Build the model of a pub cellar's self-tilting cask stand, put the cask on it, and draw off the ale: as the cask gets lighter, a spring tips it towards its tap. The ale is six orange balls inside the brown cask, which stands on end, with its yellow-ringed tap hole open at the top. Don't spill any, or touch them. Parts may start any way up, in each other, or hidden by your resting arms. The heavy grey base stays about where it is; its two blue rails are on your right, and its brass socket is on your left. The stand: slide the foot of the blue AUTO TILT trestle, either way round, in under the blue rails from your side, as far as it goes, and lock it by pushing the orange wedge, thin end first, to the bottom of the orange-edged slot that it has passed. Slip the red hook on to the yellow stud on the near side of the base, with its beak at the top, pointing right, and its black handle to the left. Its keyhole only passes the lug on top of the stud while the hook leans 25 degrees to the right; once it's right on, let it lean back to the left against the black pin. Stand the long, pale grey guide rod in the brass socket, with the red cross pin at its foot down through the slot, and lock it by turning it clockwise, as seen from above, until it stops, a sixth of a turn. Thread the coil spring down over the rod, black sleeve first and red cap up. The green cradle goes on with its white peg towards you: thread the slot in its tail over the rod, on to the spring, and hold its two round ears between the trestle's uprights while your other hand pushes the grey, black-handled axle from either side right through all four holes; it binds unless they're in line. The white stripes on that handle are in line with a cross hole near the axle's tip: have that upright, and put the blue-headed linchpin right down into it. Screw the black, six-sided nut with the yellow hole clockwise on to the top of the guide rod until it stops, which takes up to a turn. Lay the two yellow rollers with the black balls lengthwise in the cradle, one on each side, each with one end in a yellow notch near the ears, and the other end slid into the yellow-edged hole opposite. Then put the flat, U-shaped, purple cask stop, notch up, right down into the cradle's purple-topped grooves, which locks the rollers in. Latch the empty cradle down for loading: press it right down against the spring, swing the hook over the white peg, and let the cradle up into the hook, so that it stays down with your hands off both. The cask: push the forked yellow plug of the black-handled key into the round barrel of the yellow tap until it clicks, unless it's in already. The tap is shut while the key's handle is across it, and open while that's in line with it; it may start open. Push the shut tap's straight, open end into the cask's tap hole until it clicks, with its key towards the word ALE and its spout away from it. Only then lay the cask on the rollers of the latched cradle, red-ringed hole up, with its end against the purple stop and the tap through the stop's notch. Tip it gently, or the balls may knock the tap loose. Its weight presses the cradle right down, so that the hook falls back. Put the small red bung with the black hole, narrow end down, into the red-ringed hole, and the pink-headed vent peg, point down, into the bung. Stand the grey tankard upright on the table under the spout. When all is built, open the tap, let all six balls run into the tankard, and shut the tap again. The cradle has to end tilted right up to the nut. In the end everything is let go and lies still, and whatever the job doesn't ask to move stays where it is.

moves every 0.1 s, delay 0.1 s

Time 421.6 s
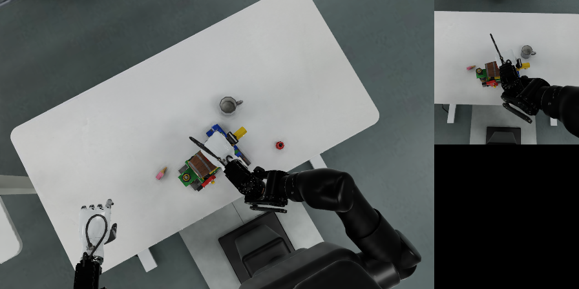C583 R501817281469591473434500575069e567721257 L431789236531592522484482597053e449742135

R500503500
R500503500
R500503499
R501503499
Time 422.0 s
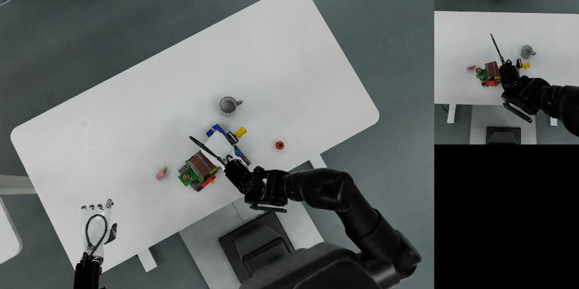C583 R501817282469591473434500575069e567721257 L431789236531592522484482597053e449742135

R501504499
R500500500
hold
hold
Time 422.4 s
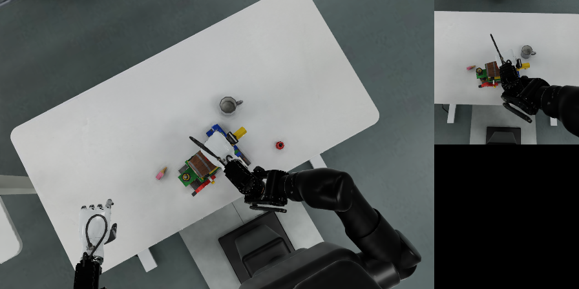C583 R501817282469591473434500575069e567721257 L431789236531592522484482597053e449742135

hold
R500501500500500500524
R500501500500500500524
R500501500500500500518
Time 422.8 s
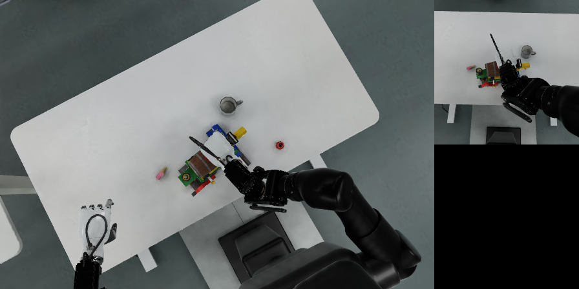C583 R501817282469591473434500575076e567721257 L431789236531592522484482597053e449742135

R500501499500500500505
hold
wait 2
R502494500
R503487501
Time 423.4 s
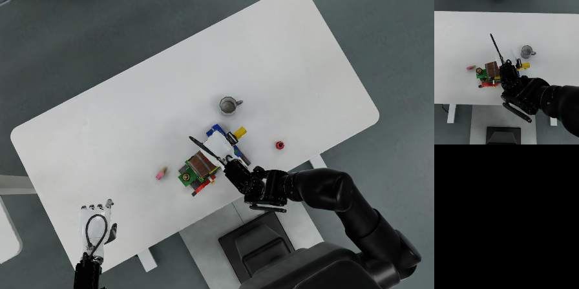C583 R501817282469591473434500575084e567721257 L431789236531592522484482597053e449742135

R503475505
R504467506
R503470506
R501476505
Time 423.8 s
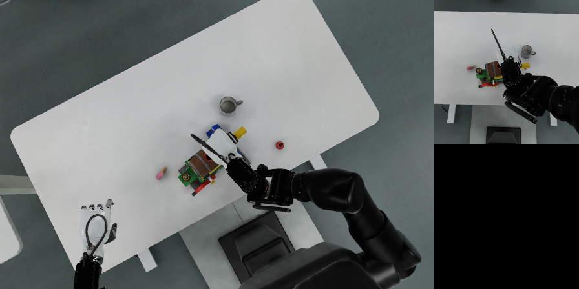C583 R503808283470592473434501575084e571715257 L431789236531592522484482597053e449742135

R500488502
R500495501
hold
R499498500
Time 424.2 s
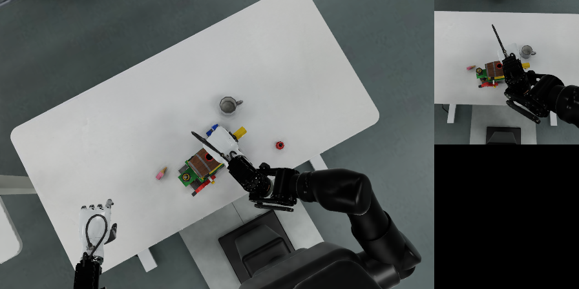C583 R504805283470592473434500575084e573712256 L431789236531592522484482597053e449742135

R499498500
R499498501
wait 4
R512498507501498500460
R524496513502495499460
